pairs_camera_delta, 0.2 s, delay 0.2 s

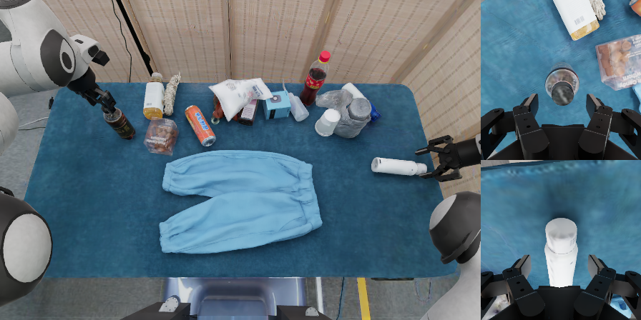R 593 13 846, -54 27 79, -11 91 -39, 72. L -413 -163 770, 0 39 92, 90 40 -17, 60. Camera 847, 0 -37 -93

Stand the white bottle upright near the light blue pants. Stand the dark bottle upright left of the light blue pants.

R: position x=-27 y=+13 z=+32 rotation rx=+1.1 ry=+0.7 rz=-0.7 grip=-1 | L: position x=+2 y=+3 z=+18 rotation rx=+1.1 ry=-0.1 rz=+0.3 grip=-1
